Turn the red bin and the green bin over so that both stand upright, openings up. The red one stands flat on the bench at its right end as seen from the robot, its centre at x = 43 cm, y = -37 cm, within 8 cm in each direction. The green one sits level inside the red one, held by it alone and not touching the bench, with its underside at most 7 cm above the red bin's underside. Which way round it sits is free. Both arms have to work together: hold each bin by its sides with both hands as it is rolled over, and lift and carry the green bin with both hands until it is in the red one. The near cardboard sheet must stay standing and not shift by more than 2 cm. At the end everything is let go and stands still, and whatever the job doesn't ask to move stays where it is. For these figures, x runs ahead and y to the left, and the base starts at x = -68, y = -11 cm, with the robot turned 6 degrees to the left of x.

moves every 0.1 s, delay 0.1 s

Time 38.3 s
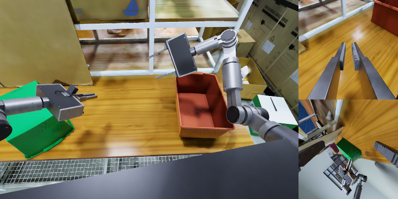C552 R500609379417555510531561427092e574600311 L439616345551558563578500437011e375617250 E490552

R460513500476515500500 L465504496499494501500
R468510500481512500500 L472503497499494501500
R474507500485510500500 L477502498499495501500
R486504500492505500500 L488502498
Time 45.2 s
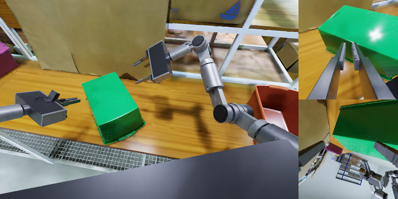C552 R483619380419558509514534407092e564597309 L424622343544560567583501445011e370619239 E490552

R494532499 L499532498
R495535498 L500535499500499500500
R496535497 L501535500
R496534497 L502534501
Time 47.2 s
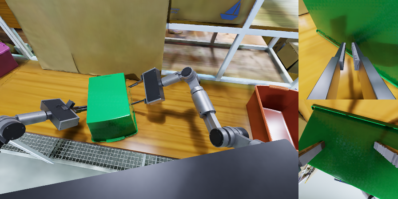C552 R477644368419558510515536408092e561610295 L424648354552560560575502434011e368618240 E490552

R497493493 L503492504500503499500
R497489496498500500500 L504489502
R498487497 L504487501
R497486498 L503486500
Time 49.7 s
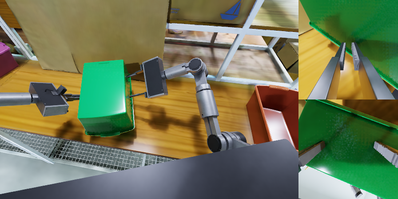C552 R477618364415550519514555417092e559612291 L425623354557563553567501426011e360605254 E490552

R504445491517496508500 L508446494499502501500
R505445492518495508500 L510446494499502501500
R508447493519494509500 L512447493498501502500
R510448492520492509500 L514447493
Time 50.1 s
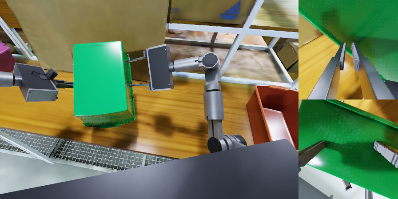C552 R480594361409533524512578439092e560613290 L428600351555567550567501426011e358593265 E490552

R511454493518492508500 L515454493499500501500
R511459494518492508500 L515460493
R510469495515494507500 L513468494500500501500
R508477495511495505500 L511476496
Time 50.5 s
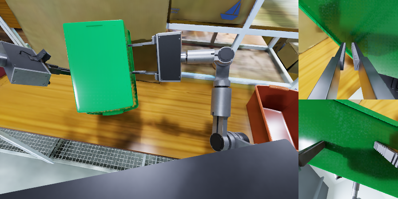C552 R485577359403516520508593463092e562612293 L433584348553568550567501426011e359582274 E490552

R504488497505497502500 L507487498
R500496499 L504496499
L503499499
L502499499
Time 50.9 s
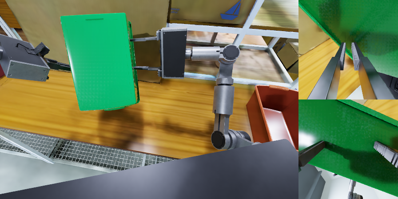C552 R486574359403514519507595468092e563612294 L434581348553569550567502426011e360579277 E490552

L502499499
L502499499
L502499499
L503499499
L502498500
L502499500
L503499499
L502499499
L502499499
L503499499
R504495497504497503500 L507495498499499500500
R509491496509495504500 L511491497
R513489495513493505500 L516489495
R516489494516491505500 L520489494500500500500
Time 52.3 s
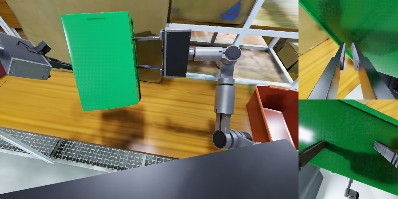C552 R490571357401507513505598483092e566612295 L438578347552569550568501427011e363577280 E490552

R521490493519490505500 L524490493
R525491492522489506500 L527491493499500500500
R527495492522489505500 L529495494
R529497492523489504500 L531497494e527501515
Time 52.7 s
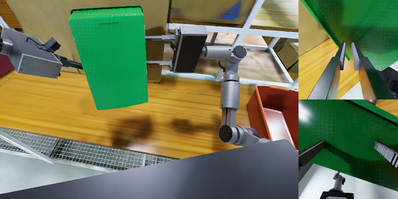C552 R500568354400498498497599516092e573610300 L449575344551570550569501428011e369574285 E490552

R532499491524490503500 L533498494500502500500e529503514
R533500491524491503500 L535498495500503500500
R535500491524492502500 L536498496501504499500
R537500490525493500500 L538498497501505498500
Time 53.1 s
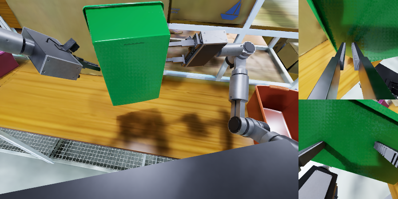C552 R515568350401497483489585551092e583607306 L463575342553570548566502425011e381574290 E490552

R539500489526495498500 L540498498501505498500e532506509
R541501490526496498500 L541497498501505498500e534507508
R542501491526497497500 L543497498501507497500
R542501491526499495500 L544497500502508497500
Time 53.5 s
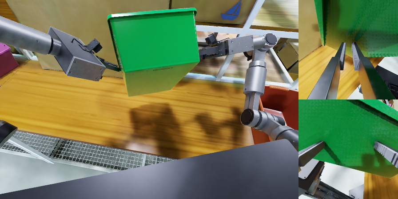C552 R533568345403509478487559580092e594603310 L480575342558568544559501420011e393576294 E490552

R543503491526501494500 L545498501502508496500
R545505492526501494500 L546499501502509496500
R545510492526502494500 L548504502502509496500e533510500
R545514493525503493500 L548508503501509496500e534513497
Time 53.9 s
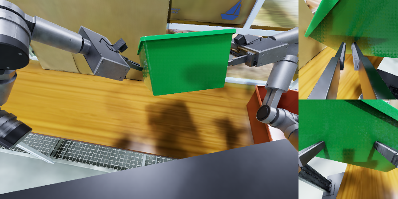C552 R552570341404525486492522597092e608602309 L499576344566564539549502413011e403578295 E490552

R546520494525504492500 L550514502501509495500
R547525495525505492500 L551518502502510494500
R548529496522505492500 L551524503501510495500
R548531497519505493500 L551525503501509494500
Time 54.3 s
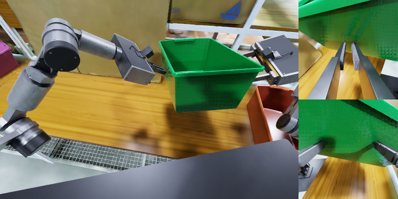C552 R573581339408539505499485599092e623605299 L520585346575559530536502407011e416583293 E490552

R549530497515505494500 L553524502501508494500
R551528498511505495500e532507461 L555524502500508494500
R547523499506504498500 L550518501501507494500e535501491
R541519500503502499500 L545514500500506495500e532496492
